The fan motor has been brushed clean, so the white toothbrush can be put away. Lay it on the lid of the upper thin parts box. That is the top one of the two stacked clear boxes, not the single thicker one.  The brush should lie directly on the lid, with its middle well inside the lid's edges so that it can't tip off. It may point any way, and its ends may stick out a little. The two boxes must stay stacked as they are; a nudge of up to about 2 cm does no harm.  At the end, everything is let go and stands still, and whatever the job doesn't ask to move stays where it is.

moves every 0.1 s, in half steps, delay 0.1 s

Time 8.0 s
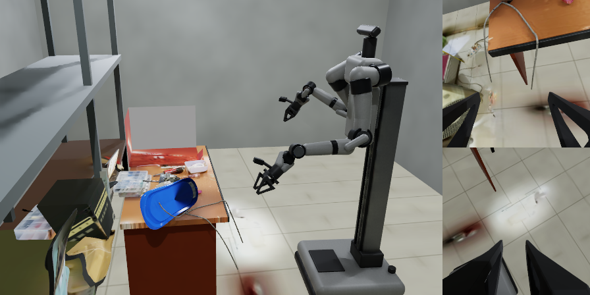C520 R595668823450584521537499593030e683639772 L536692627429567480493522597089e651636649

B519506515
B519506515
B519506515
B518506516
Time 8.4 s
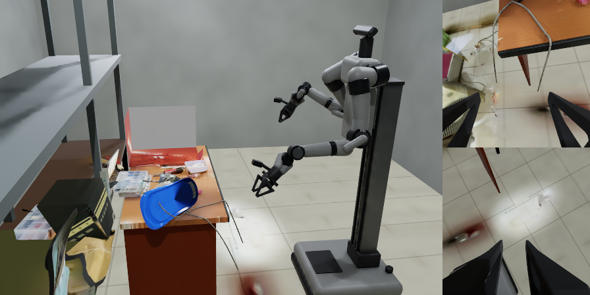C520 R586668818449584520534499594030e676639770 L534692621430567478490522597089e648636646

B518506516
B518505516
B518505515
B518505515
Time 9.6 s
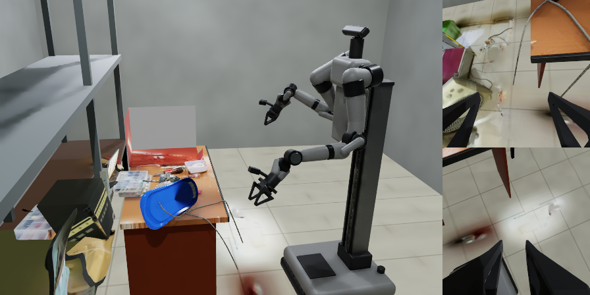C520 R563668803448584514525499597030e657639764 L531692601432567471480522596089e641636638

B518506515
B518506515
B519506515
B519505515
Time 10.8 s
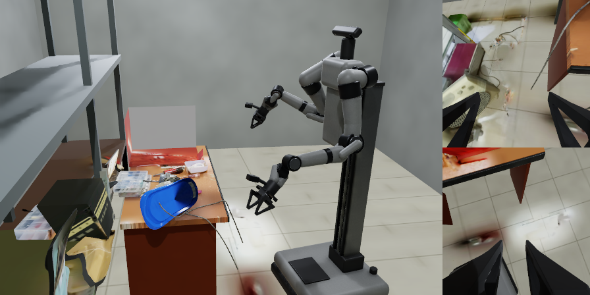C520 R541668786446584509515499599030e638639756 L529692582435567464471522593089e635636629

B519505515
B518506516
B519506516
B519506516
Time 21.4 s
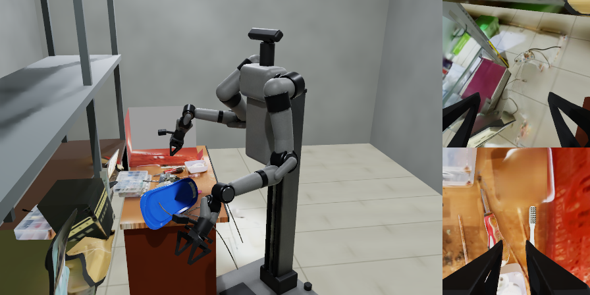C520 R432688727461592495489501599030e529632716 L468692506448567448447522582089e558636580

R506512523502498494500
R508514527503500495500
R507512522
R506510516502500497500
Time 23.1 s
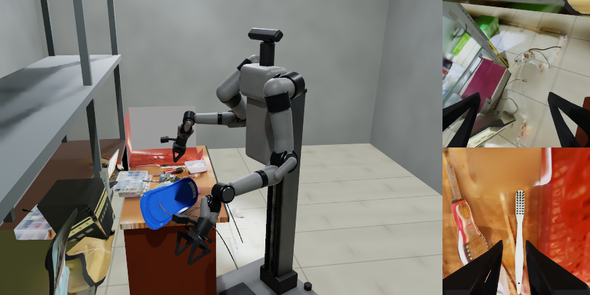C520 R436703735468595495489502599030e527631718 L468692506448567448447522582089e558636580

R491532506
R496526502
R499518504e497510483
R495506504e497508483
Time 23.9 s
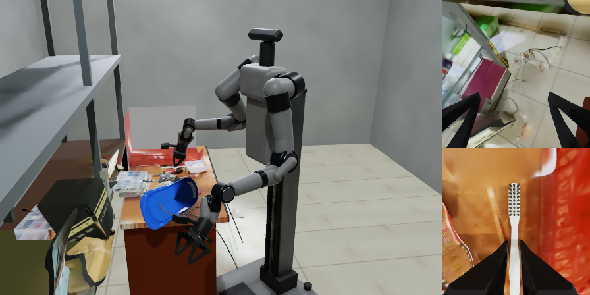C520 R435709736467594497489500599013e526634715 L468692506448567448447522582089e558636580

R499498502502500501487
R499498502502500501487
R499498502500500500487
R500486500
R499474502
R498438499
R499408504
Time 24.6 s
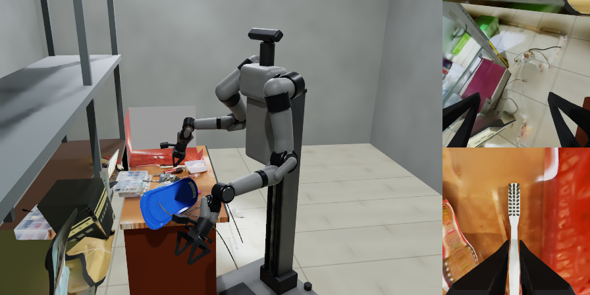C520 R434706735467594496489501599013e526633715 L468692506448567448447522582089e558636580

R501388506
R503384502
R502428501
R503478499
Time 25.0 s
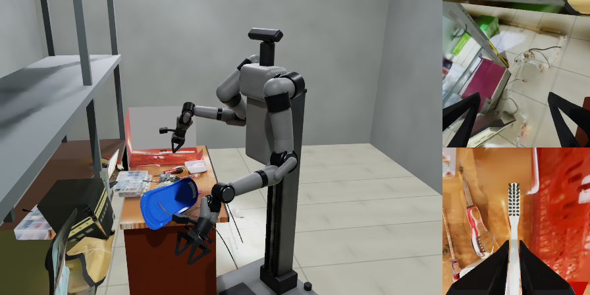C520 R433683736465593497489499599013e527630719 L468692506448567448447522582089e558636580

R507504497
R507502500
R506500502
R506500502
R506500502
R506500502
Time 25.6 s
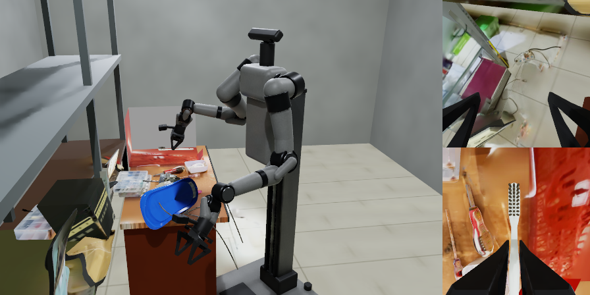C520 R433683736465594497489499599013e527629720 L468692506448567448447522582089e558636580

R504500501
hold
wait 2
R484498477500492500490
R466498454500484500490
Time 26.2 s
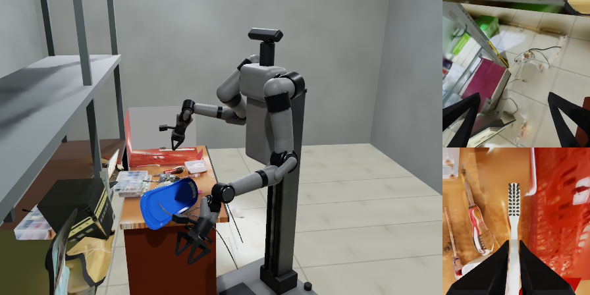C520 R434684735466594496489500599013e527629720 L468692506448567448447522582089e558636580

R453496440502478501490
R440486442502476504490
R439486441502476504490
R456488461502484504490
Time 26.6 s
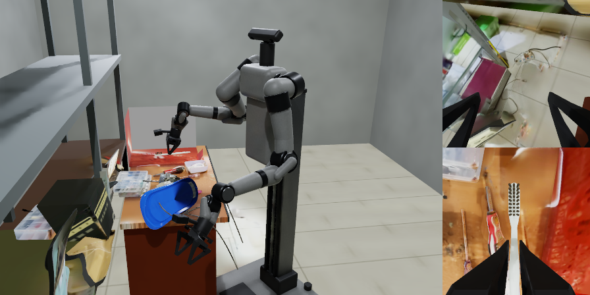C520 R427686722470595490473502596013e521628722 L468692506448567448447522582089e558636580

R455488463503484507490
R453494455502480504490
R444494439502476504490
R452484464501484506490
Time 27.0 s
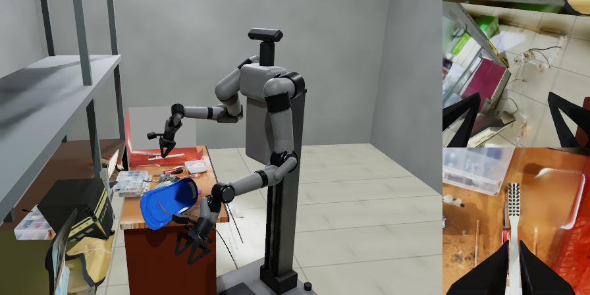C520 R420686713471595486461502592013e513627723 L468692506448567448447522582089e558636580

R453486462501482506490
R453496452501478503490
R443494438501474503490
R452484464503484507490
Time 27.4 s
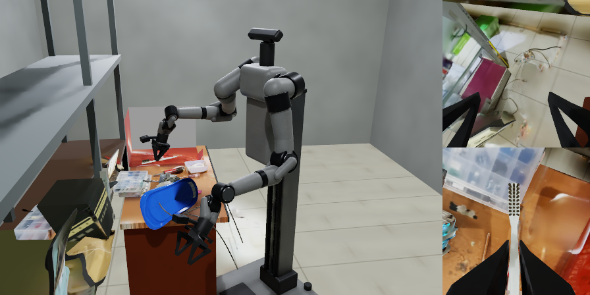C520 R414687703474595482449503586013e505624723 L468692506448567448447522582089e558636580

R452484464503484507490
R451494451502478504490
R443492438499474504490
R449480464500484507490
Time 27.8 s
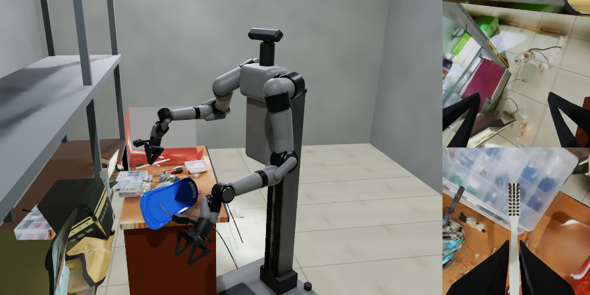C520 R408688695476595479440502580013e497621722 L468692506448567448447522582089e558636580

R449484464501484506490
R450500453502478504490
R444498439499472504490
R451484465500484507490
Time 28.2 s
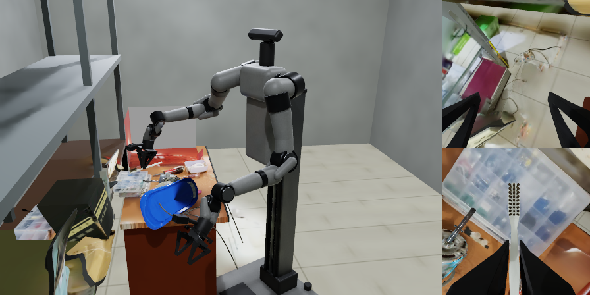C520 R400691684480595475428503569013e487617718 L468692506448567448447522582089e558636580

R452494471502492508490
R453518459501492506490
R457524445498492503490
R469514460497494505490
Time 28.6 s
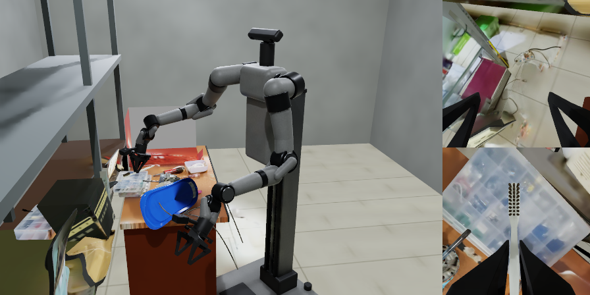C520 R394694680480595476424501566013e480615713 L468692506448567448447522582089e558636580

R476512482498498506490
R489514495
R492508494
R492500490
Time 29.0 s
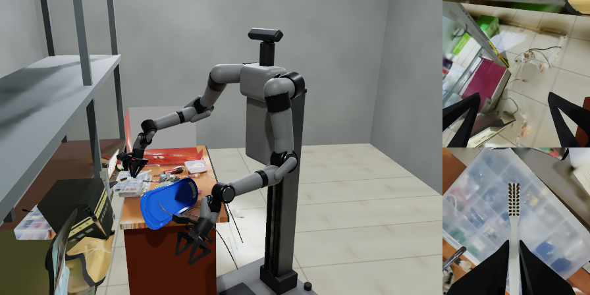C520 R392698677479595475424501565013e477616708 L469692506448567448447522582089e558636580

R492496494
R493496496499498502521
R493496496499498502521
R493496496501498503518
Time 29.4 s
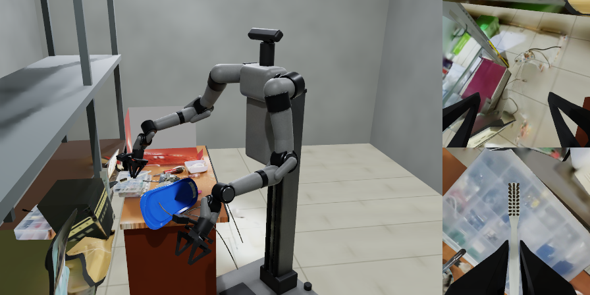C520 R391698676479594475424501565022e477616708 L469692506448567448447522582089e558636580

R493494493
R493494493
R492492494
R493494493
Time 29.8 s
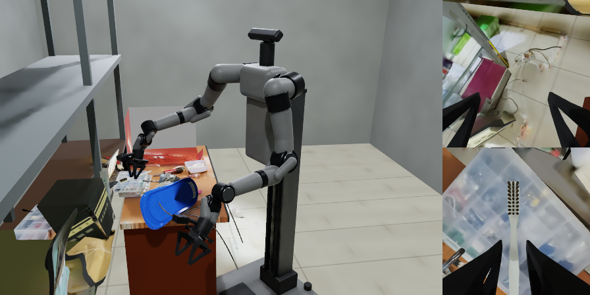C520 R391699677479595475424501565032e477616708 L469692506448567448447522582089e558636580

R493478496
R493462496
R497434501493498507500
R502416516488500511500
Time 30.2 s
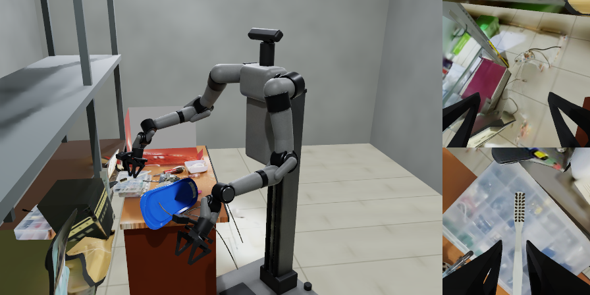C520 R391694673478593472422501563032e478616710 L469692506448567448447522582089e558636580

R513414530490502512500
R526420529489500509500
R523460520495500504500e529490539
R515496510
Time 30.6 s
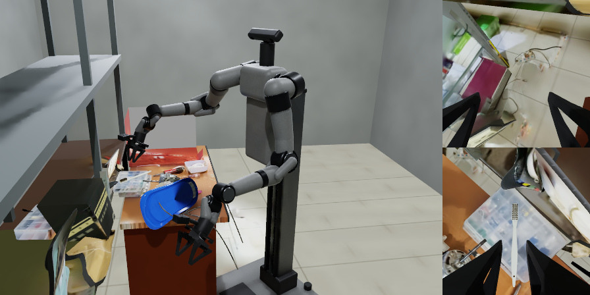C520 R391674677469587463423500564032e485615720 L469692506448567448447522582089e558636580

R507508504
R501502506
R498498506
R498498506
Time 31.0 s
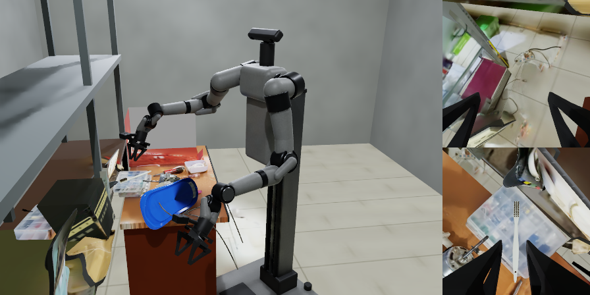C520 R392675677470588463423500564032e486614721 L468692506448567448447522582089e558636580

R498498506
R498498506
R498498506
R499498504
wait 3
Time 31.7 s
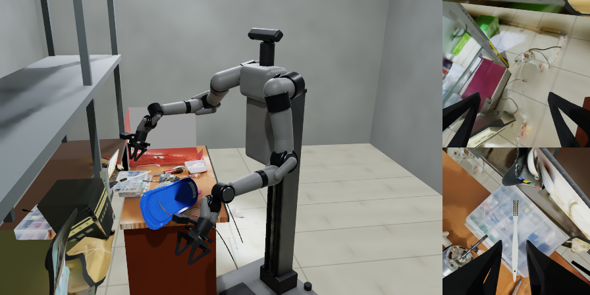C520 R393675677470588463423500564032e486614721 L468692506448567448447522582089e558636580

hold
hold
hold
hold
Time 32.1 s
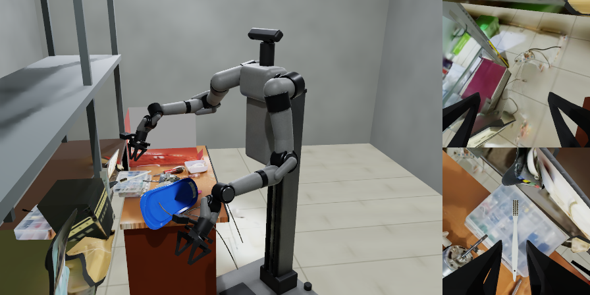C520 R393675678470588464423500564032e486614721 L468692506448567448447522582089e558636580

hold
hold
hold
hold
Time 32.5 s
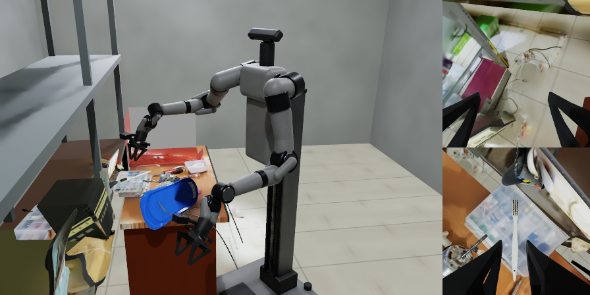C520 R393675678470588464423500564032e486614721 L468692506448567448447522582089e558636580

hold
hold
hold
hold
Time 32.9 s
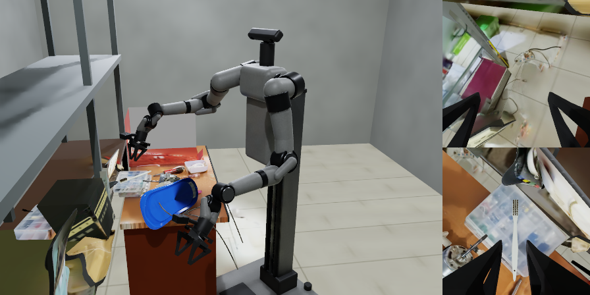C520 R393675678470588464423500564032e486614721 L468692506448567448447522582089e558636580

done
